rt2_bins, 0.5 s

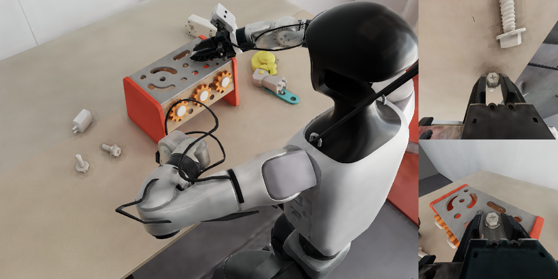R 425 24 171, 57 72 -40, 76 -65 -8, 32. L 181 247 19, -5 13 -99, -97 -26 2, 23. Camera -220 415 780, 52 -35 -78, -55 -83 0

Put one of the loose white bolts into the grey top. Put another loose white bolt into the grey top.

0 118 96 143 134 128 126 133 142 119 168 114 113 137 239
